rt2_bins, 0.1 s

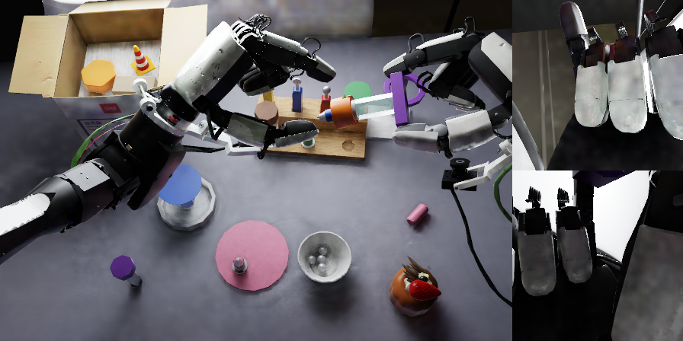R 490 -125 205, -7 98 19, -98 -4 -19, 59, tips 38 113 70, 42 30 76, 22 73 5, 37 71 -9, 48 71 -25. L 478 -29 230, -52 -83 19, 71 -30 64, 44, tips 44 -106 72, 44 -37 75, 22 -72 11, 34 -72 -3, 47 -70 -18. Camera 136 -7 712, 47 7 -88, 1 -100 -8

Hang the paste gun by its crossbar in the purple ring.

0 131 127 128 114 123 133 130 128 128 128 128 128 128 128 128 128 128 128 128 128 128 128 128 128 128 128 128 128 119 128 128 128 128 128 128 128 128 128 128 128 128 128 128 128
